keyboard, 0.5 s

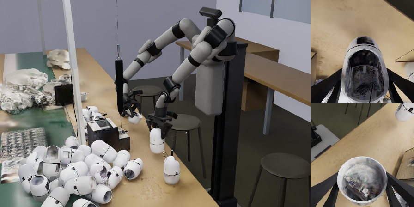R -107 756 1879, 53 64 -56, -51 -29 -81, 69. L 10 734 1583, -13 98 -16, 73 -1 -69, 67. Camera 857, 0 34 94, 100 0 0

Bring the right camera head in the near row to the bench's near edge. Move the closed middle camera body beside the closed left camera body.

R> d16 f3 s22 k1 e4 l7 x11 L> d5 f1 s23 e6 x11
